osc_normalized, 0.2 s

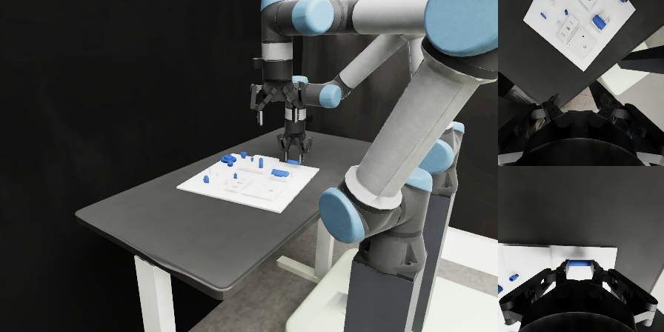R 469 -112 46, -1 0 -100, -98 -18 1, 45. L 326 254 288, -4 1 -100, -67 -74 2, 85. Camera -154 1055 527, 54 -76 -37, -81 -58 0

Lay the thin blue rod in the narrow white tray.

[-0.012, 0.072, 0.013, -0.003, -0.001, -0.004, 0.88, 0.000, 0.000, 0.000, 0.000, 0.000, 0.000, -1.00]
